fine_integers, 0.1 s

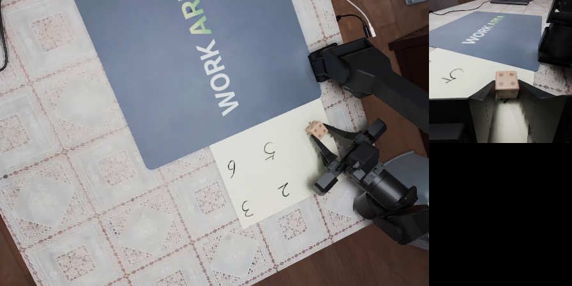R 77 127 28, 30 -81 -50, -94 -35 1, 27. Camera 427 -85 748, -18 18 -97, -89 38 24
7686,12686,2773,18978,-13185,10936,2686

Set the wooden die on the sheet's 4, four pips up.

7670,12693,2539,18966,-13201,10930,4284
